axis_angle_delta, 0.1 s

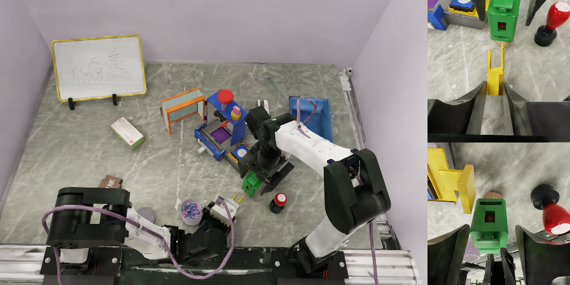R 221 -165 67, 1 -3 -100, -68 -73 1, 71. L 129 -81 47, 78 -54 -32, -57 -82 -1, 24. Camera -175 -14 938, 52 -3 -86, 1 -100 4

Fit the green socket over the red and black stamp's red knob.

right position: 0.1 0.1 -1.3; rotation: 0.22 -0.08 -0.97 1.2
left rotation: 0.95 0.31 -0.02 0.1; gripper: 0.8
